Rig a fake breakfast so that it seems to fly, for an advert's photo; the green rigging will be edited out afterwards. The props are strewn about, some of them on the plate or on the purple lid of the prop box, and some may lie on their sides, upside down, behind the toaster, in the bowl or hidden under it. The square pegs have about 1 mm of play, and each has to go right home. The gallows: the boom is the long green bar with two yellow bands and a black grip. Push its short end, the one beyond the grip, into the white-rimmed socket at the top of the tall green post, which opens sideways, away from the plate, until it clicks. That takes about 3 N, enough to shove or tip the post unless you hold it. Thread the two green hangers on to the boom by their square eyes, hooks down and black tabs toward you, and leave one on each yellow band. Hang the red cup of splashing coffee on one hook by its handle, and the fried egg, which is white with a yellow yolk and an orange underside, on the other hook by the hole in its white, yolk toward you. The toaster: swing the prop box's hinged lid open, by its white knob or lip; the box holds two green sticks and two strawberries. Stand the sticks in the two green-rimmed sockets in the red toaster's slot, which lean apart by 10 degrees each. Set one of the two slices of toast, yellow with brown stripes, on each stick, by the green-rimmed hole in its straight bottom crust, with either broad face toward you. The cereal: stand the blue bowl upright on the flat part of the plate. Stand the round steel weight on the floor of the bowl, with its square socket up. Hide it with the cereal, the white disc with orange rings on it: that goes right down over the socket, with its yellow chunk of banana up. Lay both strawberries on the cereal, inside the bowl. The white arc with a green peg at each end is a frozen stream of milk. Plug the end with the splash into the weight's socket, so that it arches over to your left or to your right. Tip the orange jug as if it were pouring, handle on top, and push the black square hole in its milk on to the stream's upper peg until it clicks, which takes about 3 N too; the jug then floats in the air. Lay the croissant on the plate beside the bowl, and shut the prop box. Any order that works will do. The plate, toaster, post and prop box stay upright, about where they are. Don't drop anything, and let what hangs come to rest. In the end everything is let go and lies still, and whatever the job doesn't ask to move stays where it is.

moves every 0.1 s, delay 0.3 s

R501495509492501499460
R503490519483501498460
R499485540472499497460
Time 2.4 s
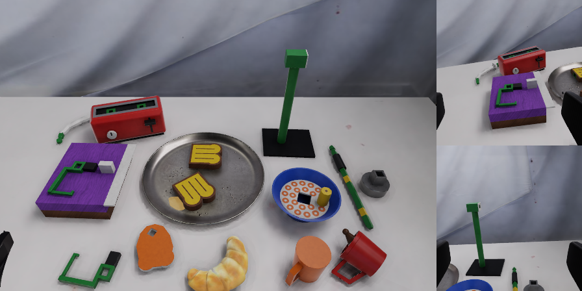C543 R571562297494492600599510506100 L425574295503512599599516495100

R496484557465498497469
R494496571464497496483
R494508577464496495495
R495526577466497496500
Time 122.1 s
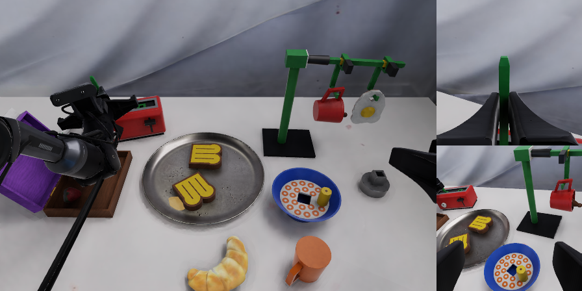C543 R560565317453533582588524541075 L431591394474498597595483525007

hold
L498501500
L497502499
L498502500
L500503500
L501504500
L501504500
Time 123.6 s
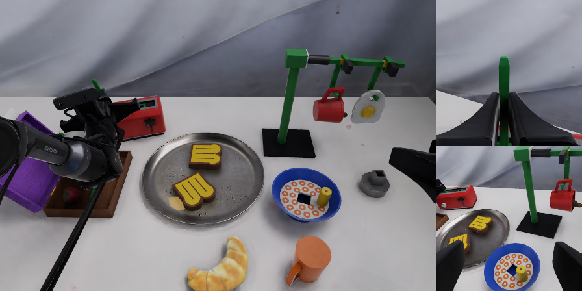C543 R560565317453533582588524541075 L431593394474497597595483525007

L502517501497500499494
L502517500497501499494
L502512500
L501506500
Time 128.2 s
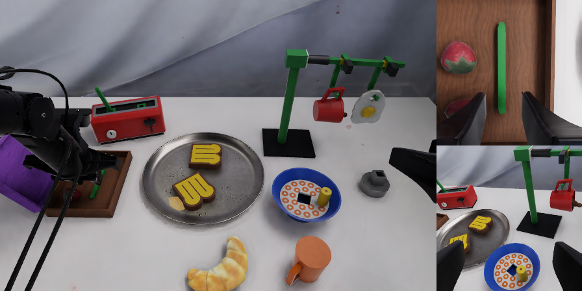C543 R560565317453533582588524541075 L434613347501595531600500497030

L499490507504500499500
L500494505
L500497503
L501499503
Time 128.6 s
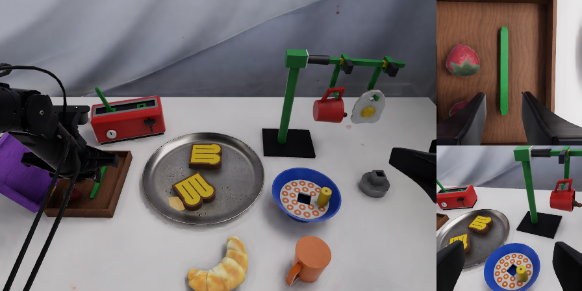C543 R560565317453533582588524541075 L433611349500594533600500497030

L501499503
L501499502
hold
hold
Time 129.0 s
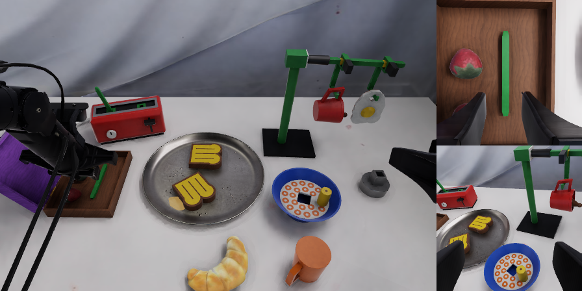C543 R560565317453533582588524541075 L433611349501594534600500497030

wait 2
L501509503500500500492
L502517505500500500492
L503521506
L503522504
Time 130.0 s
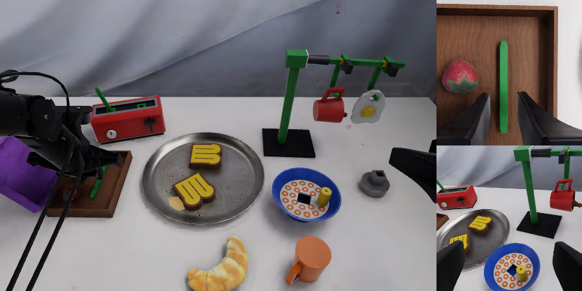C543 R560565317453533582588524541075 L433615352501593536600500497023

L501516499
L501516499
L501514498
L500512497
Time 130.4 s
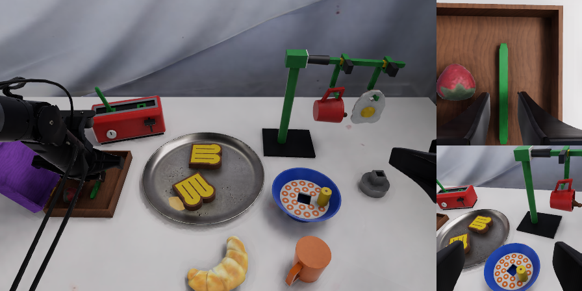C543 R560565317453533582588524541075 L433618353501593536600500497023

L500510497
L501509496
L501508496
L500508496
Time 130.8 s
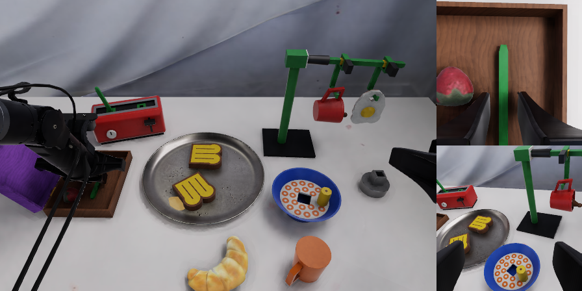C543 R560565317453533582588524541075 L434620354502593536600500497023

L500508496
L500506496
L501504497
L501503497
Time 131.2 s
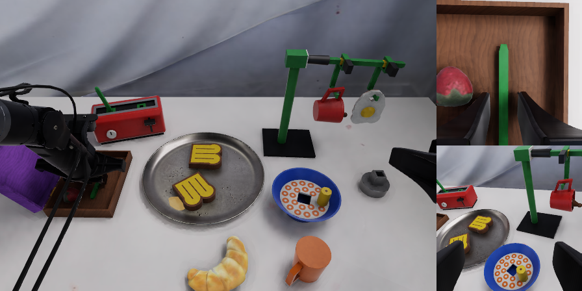C543 R560565317453533582588524541075 L433621354501593536600500497023

L501502498
hold
hold
hold
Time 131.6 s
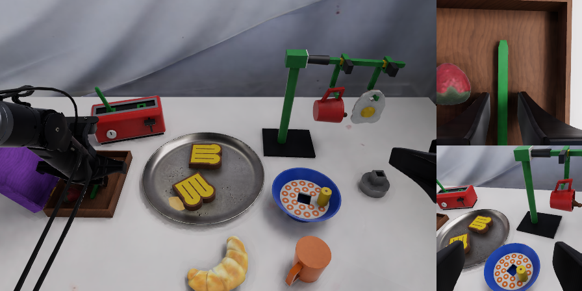C543 R560565317453533582588524541075 L434622353501594535600499498023

L500500499500500500477
L500500499500500500477
L500500500500500500492
L500500500500500500494
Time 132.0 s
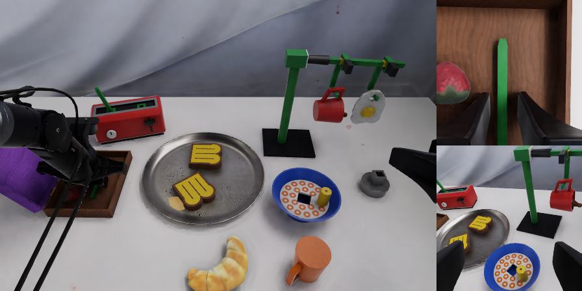C543 R560565317453533582588524541075 L434622353501594535600500497009

L499485500500500500494
L499470501500500500494
L501462502501499499494
L504458505503498498494
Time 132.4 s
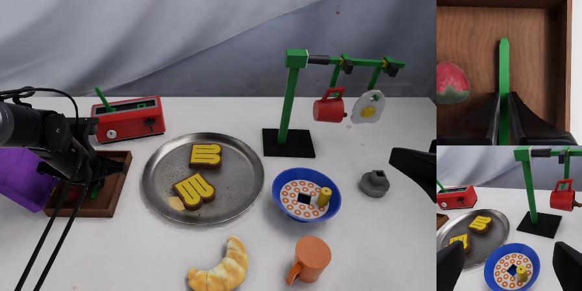C543 R560565317453533582588524541075 L434622353501594535600500497007

L510464513505493493494
L517470519507488489494
L530469531511479479494
L540465541514471471494
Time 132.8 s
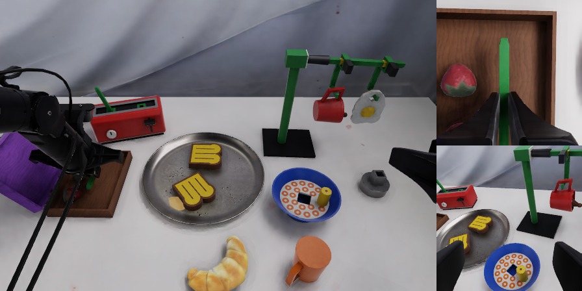C543 R560565317453533582588524541075 L434613353501593536600499498007

L544461549516467465494
L544461551516466462494
L540463548514467460494
L537464546513468459494
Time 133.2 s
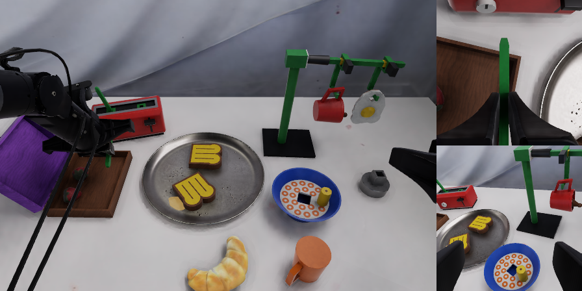C543 R560565317453533582588524541075 L445603365513586549593472524007

L532465544512468459494
L528466542511469459494
L521468539510469459494
L516470537509469459494
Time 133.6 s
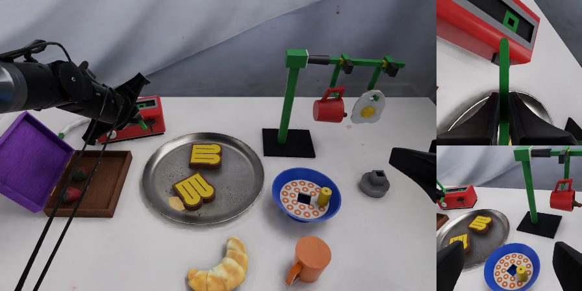C543 R560565317453533582588524541075 L458594379524570567559434547007

L509472534508468458494
L505474532508468458494
L499478528507468458494
L495481525507468459494
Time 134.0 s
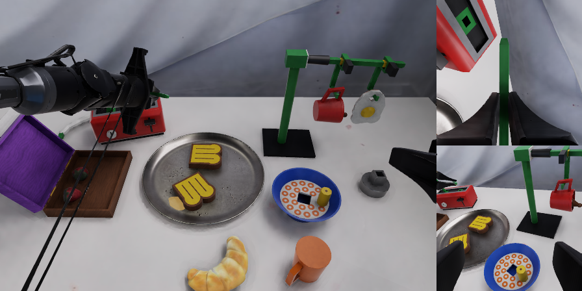C543 R560565317453533582588524541075 L465588390524552582506415553007

L491485521507468459494
L488489518506468460494
L484494513506467460494
L482498510506467460494
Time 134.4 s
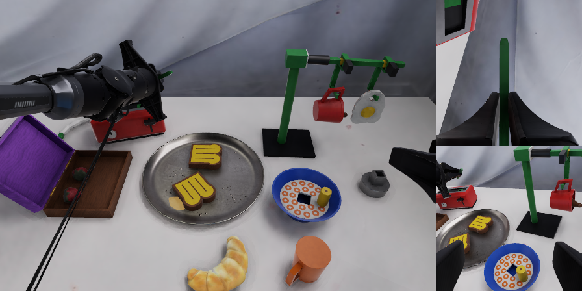C543 R560565317453533582588524541075 L464584398512538592451422539007

L480504504506466461494
L479509500506465461494
L481510496505469467494
L484510494504474472494
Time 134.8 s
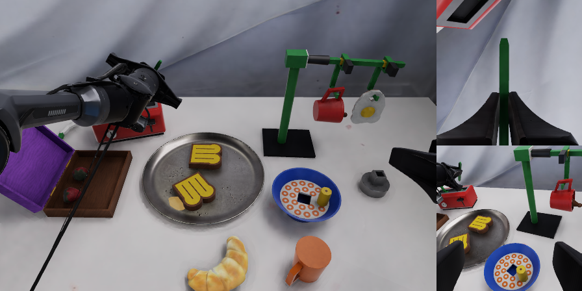C543 R560565317453533582588524541075 L460585401494533594417447514007

L490504496503484483494
L495498499502492491494
L498494502502497496494
L500493502
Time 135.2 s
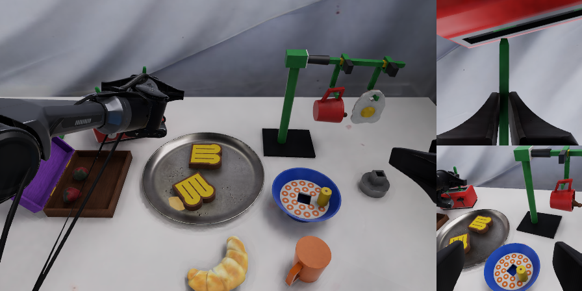C543 R560565317453533582588524541075 L455590400474534590404477481007

L500494502
L500494502
L500495502
L500497501
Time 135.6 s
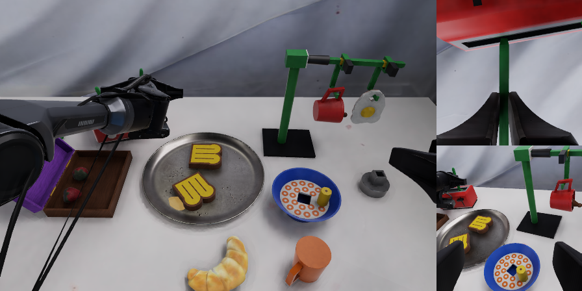C543 R560565317453533582588524541075 L454591400472534590404482477007

hold
hold
hold
L499502500
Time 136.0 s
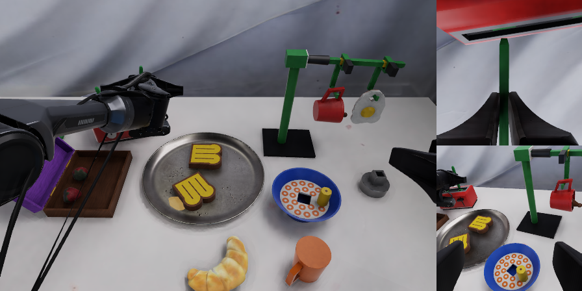C543 R560565317453533582588524541075 L454590400472534590404483476007

L498505501
L497508501
L498508500
L499505500
L499504500
L498504499
L499504499
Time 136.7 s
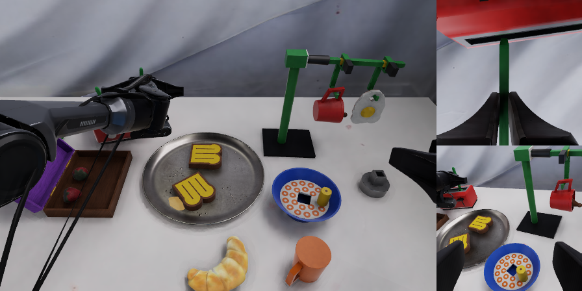C543 R560565317453533582588524541075 L454591400472534590404485476007

L499504499
L499503500
L499502500
hold
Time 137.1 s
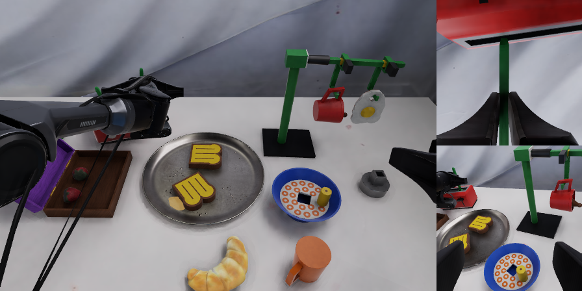C543 R560565317453533582588524541075 L454591400472534590404485476007

hold
hold
hold
L499499501
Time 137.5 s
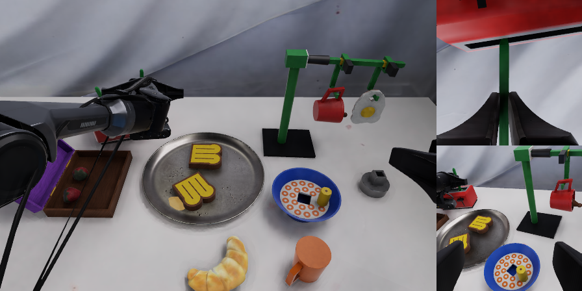C543 R560565317453533582588524541075 L454591400472534590404483476007

L500498501500500501494
L500500500
L500501500
L500503500
L499503500
L499504500
L499504500
L499505500
L498506500
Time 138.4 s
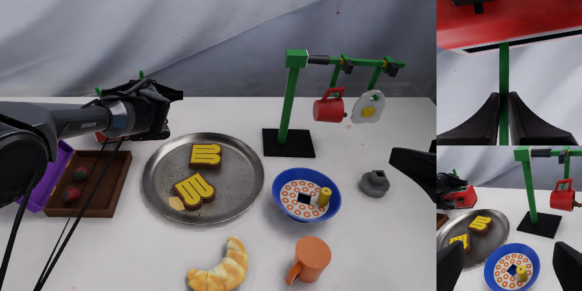C543 R560565317453533582588524541075 L454593400472534590404482477007

L498509500
L498511499
L497512499
L497515499
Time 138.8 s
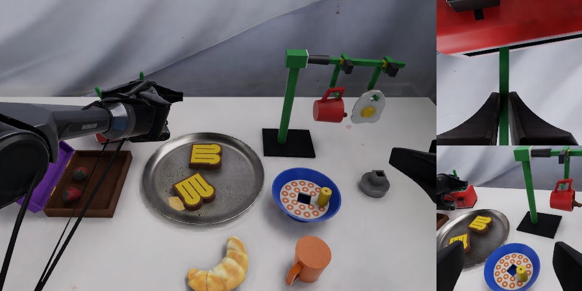C543 R560565317453533582588524541075 L454593400472533590404483477007

L497517500
L497518500
L497515499
L499506500
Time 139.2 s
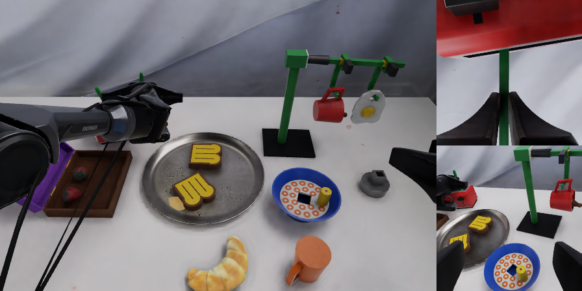C543 R560565317453533582588524541075 L453594400472532591404483476007

hold
hold
hold
hold
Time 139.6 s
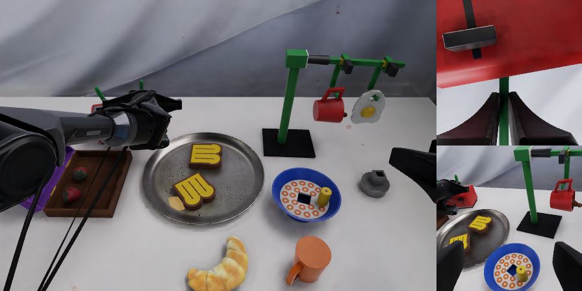C543 R560565317453533582588524541075 L452598400472533590404482476007

L500501500500500499540
L500501500500500499540
L506496488500500500540
L511492476500501500540
L514488473500502500540
L518482476502503501526
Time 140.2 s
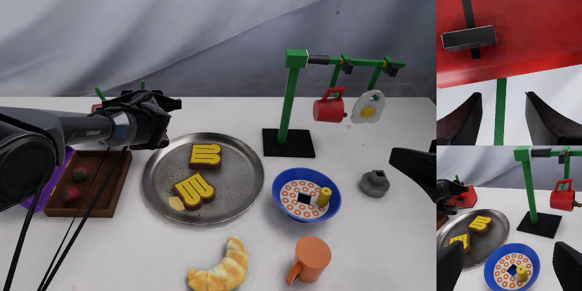C543 R560565317453533582588524541075 L452599399471534589405483476050

L521483486501507502510
L521484494501509504500
L543482504500522511500
L565481510499534518500
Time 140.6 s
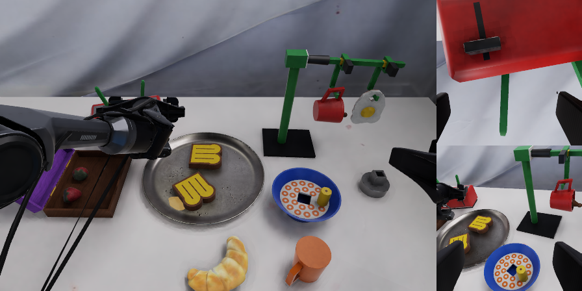C543 R560565317453533582588524541075 L456598391474535590404481479091

L580481508499543524500
L585480503500546527500
L580486495500545530500
L574490489501544531500
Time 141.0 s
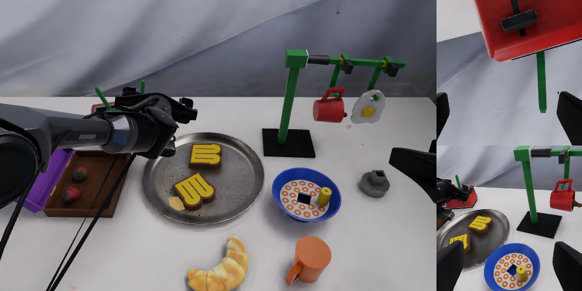C543 R560565317453533582588524541075 L471594394496534594406466508092

L566495483502543533500
L560500478503542534500
L551504474504541535500
L544507472505540536500
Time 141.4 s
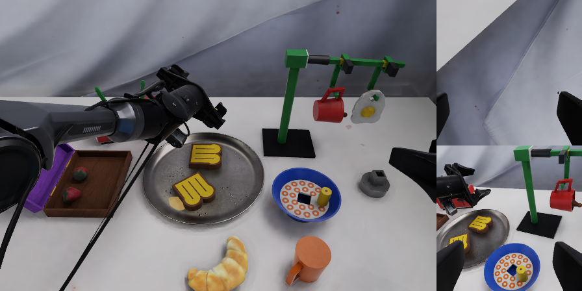C543 R560565317453533582588524541075 L494591392530540587437440549092

L534510470506539537500
L527512470506538538500
L516515470506537539500
L508516471506537539500
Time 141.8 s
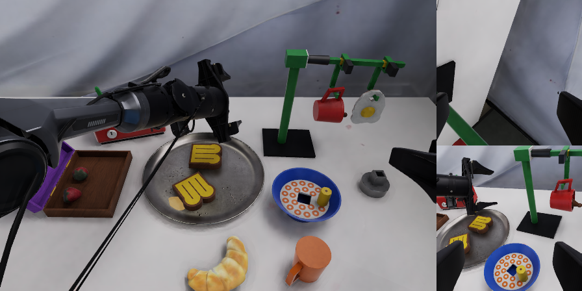C543 R560565317453533582588524541075 L508594384548553570491424564092

L498518473506536540500
L491518475505535541500
L482518478504534542500
L476518480504534542500
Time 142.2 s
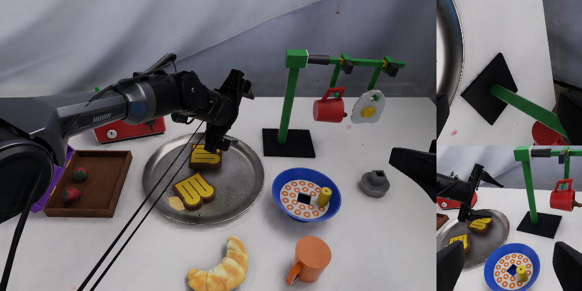C543 R560565317453533582588524541075 L511599376548569555541428555092

L468518483502533543500
L463518485501533543500
L465513488500528537500
L470508491499523531500
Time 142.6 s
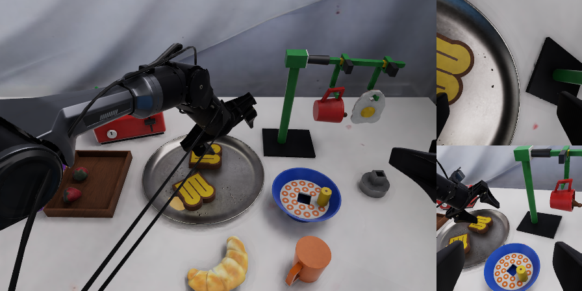C543 R560565317453533582588524541075 L503606369530586541586457528092

L484502495500514519500
L495498497500507509500
L502496498500503503500
L505496499
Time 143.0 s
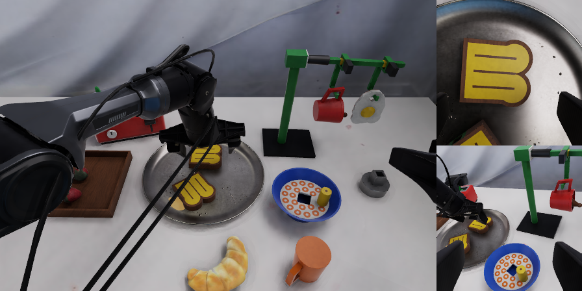C543 R560565317453533582588524541075 L491611366505594535600495500092

L505496499
L504496499
L504497498
L502498499
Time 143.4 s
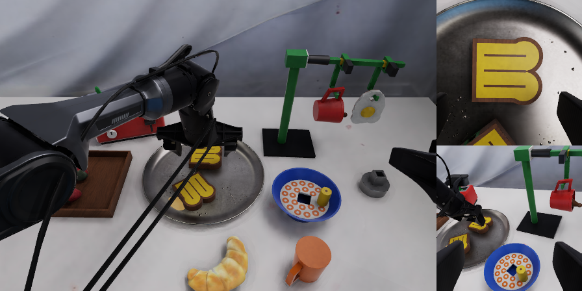C543 R560565317453533582588524541075 L490611365501594534600500497092

L501498500
hold
hold
hold
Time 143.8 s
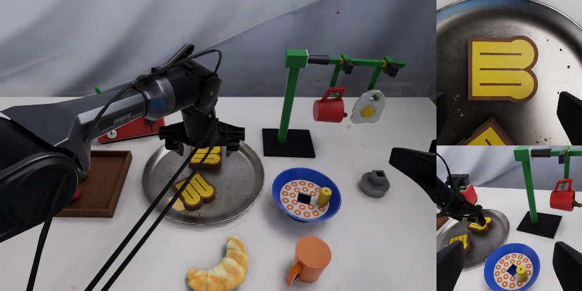C543 R560565317453533582588524541075 L491611365501594534600500496092

hold
L500509502
L499516504
L499520506
L500520506
L500518505
L499515505
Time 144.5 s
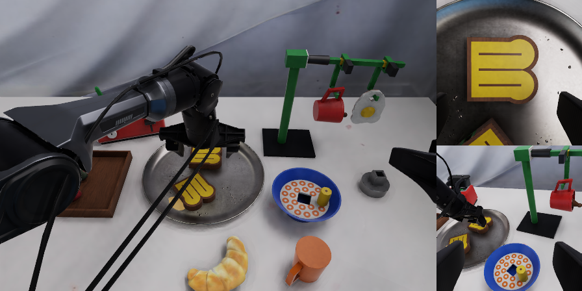C543 R560565317453533582588524541075 L491613365501594534600500495092

L499514505
L498513505
L498513505
L498513505
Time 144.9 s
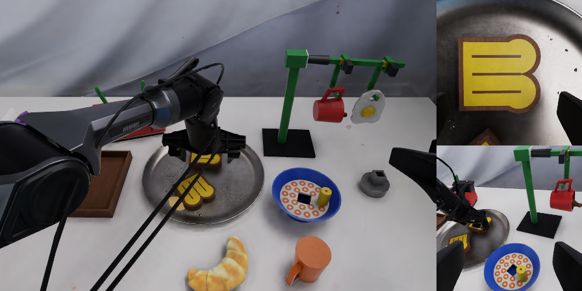C543 R560565317453533582588524541075 L491617366501594534600500494092

L498511504
L498507504
L498505503
L498504503
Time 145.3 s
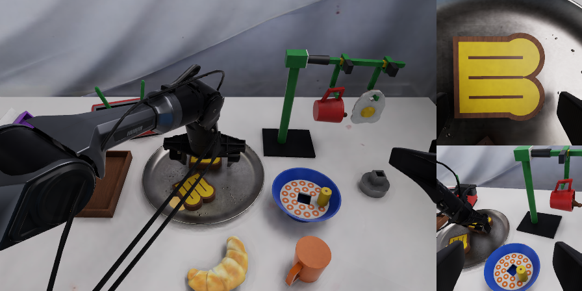C543 R560565317453533582588524541075 L491621367501594534600501494092

L498504503
L498504503
L498504502
L498503501
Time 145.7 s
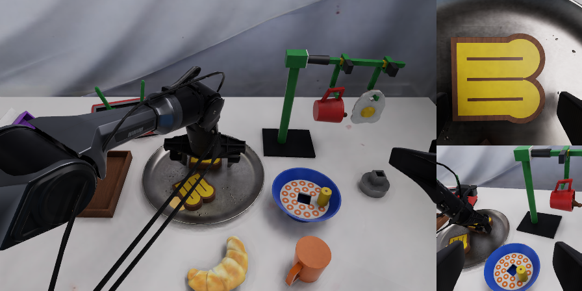C543 R560565317453533582588524541075 L491621367501594534600501494092

hold
hold
hold
hold
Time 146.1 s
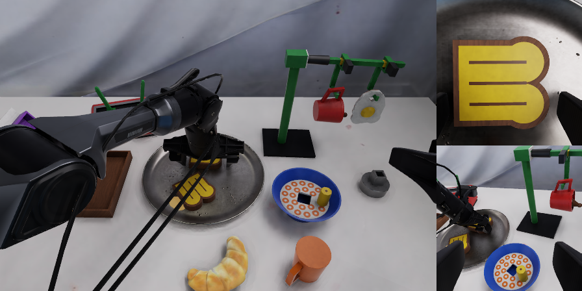C543 R560565317453533582588524541075 L491622367502594534600500494092

L500500500500500499460
L500500500500500499460
L500499500500500499460
L500499499500500500460
L501484499500500499460
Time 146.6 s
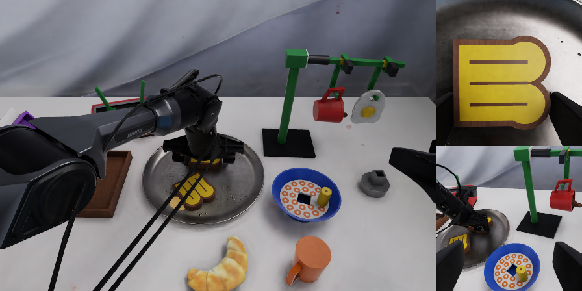C543 R560565317453533582588524541075 L491622367502594535600500495076

L502470500500500499460
L506466501501499495490
L511464503503498491490
L526464510507494477490
